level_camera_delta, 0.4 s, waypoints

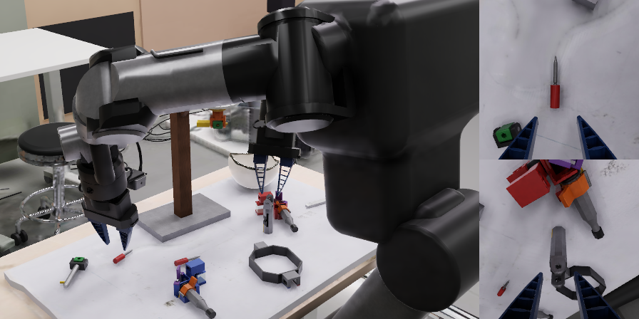R 72 664 1365, -11 93 -36, 97 2 -25, 33. L -263 709 1200, 2 96 28, 91 9 -39, 39. Camera 768, 0 40 92, 100 0 0

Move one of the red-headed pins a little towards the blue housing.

R500500501500500500499 L497499501500500501499
